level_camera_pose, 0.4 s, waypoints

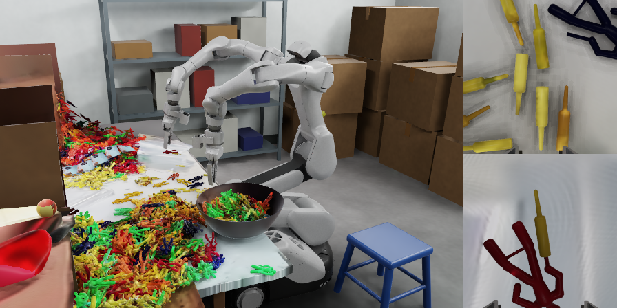R -348 752 2213, -20 97 13, -16 9 -98, 50. L -86 774 1770, -5 100 1, 28 0 96, 22. Camera 833, 0 34 94, 100 0 0
R413688803480597513484509402050 L478694692495600501528500596022

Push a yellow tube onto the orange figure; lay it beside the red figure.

R414683802481597512483509402051 L478694692495600501528500596024
